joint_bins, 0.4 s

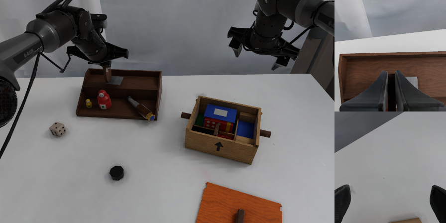R joints -4 130 -123 -18 63 48, 558 -238 181, 50 -16 -85, -50 -86 -12, 91. L joints -5 141 -131 6 49 -9, 618 180 137, 61 -5 -79, -10 -100 -1, 8. Camera 16 -10 485, 74 1 -67, 1 -100 -1

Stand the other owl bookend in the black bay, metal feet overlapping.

128 128 128 128 128 128 231 88 96 174 159 121 88 0
